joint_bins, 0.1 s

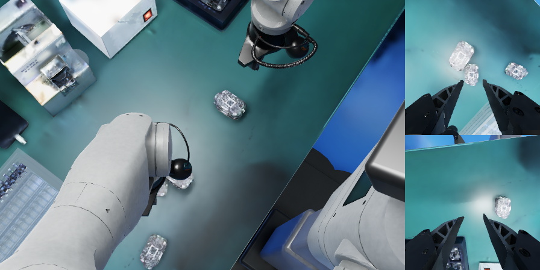R joints -140 47 112 -124 -12 -17 42, 298 -204 92, 0 0 -100, 10 99 0, 48. L joints 158 61 -127 -112 -16 13 -44, 338 127 55, 3 3 -100, -58 82 1, 47. Camera 161 199 947, 16 -23 -96, -82 -58 0

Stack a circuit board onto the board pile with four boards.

141 109 117 129 120 116 136 147 128 128 128 128 127 128 128 147
